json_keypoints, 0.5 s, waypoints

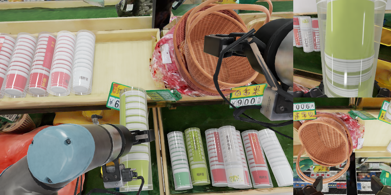R 395 -165 807, 85 0 -53, 0 100 0, 87. L 329 42 532, 44 -30 -84, 5 95 -31, 78. Camera 94 21 1046, 59 -3 -81, -6 -100 0
{"right": {"points": [293.3, -164.8, 870.9, 395.1, -218.3, 807.3, 394.8, -110.8, 807.2]}, "left": {"points": [275.8, 78.1, 633.5, 331.6, 88.6, 517.0, 326.8, -4.1, 547.3]}}

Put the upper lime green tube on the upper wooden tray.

{"right": {"points": [293.4, -164.8, 870.8, 395.2, -218.4, 807.1, 395.0, -110.8, 807.1]}, "left": {"points": [440.0, 84.9, 699.3, 492.6, 78.1, 588.0, 490.1, 23.5, 604.8]}}
